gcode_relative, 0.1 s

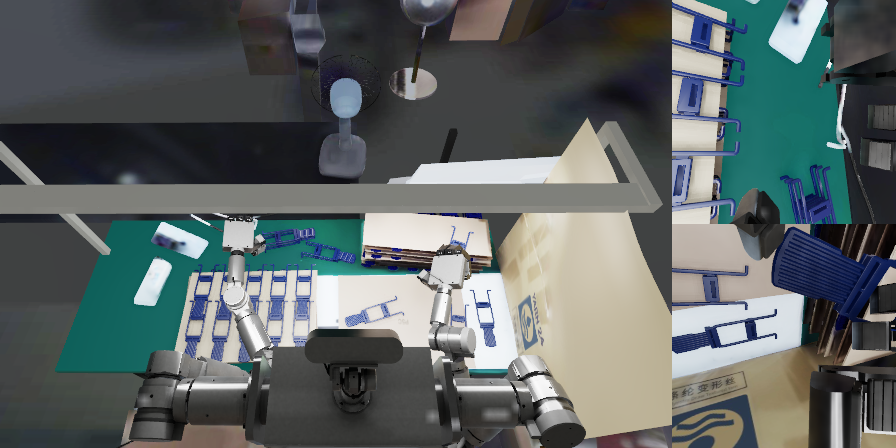R 432 -341 203, 8 -39 -92, -71 62 -32, 75, tips -58 -49 146, -86 -144 146, -50 -144 139, -6 -90 64. L 577 360 178, 6 1 -100, 86 51 6, 83, tips -58 67 139, -75 158 130, -55 188 129, -11 105 33. Camera -133 18 1370, 55 2 -84, 1 -100 -1

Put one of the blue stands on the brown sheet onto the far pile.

T1 G91 G1 X14.1 Y1.0 Z2.9 A0.1 B1.7 C1.8 S72.9
T2 G91 G1 X0.0 Y0.0 Z0.0 A0.0 B0.0 C0.0 S87.1
